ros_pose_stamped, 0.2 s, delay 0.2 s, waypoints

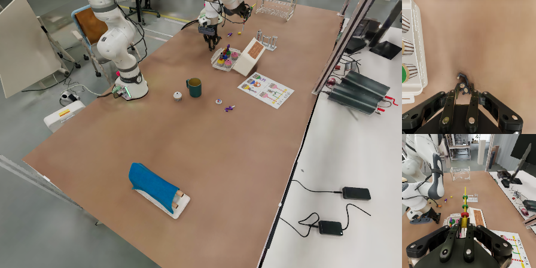R 473 -64 365, 7 75 -66, 100 -9 0, 17. L 190 121 16, 0 0 -100, -100 -1 0, 33. Camera 861 -1148 858, -32 50 -81, 86 50 -3
right_pose: {position: {x: 0.4725, y: -0.0641, z: 0.3655}, orientation: {x: -0.671, y: -0.617, z: -0.303, w: 0.276}}
right_gripper: {position: 0.0167}
left_pose: {position: {x: 0.1903, y: 0.1206, z: 0.0158}, orientation: {x: -0.712, y: 0.703, z: -0.003, w: 0.001}}
left_gripper: {position: 0.0331}

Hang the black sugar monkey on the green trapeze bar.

right_pose: {position: {x: 0.4725, y: -0.0639, z: 0.3657}, orientation: {x: -0.671, y: -0.618, z: -0.300, w: 0.279}}
right_gripper: {position: 0.0001}
left_pose: {position: {x: 0.1912, y: 0.1215, z: 0.0393}, orientation: {x: -0.714, y: 0.700, z: 0.000, w: -0.002}}
left_gripper: {position: 0.0325}
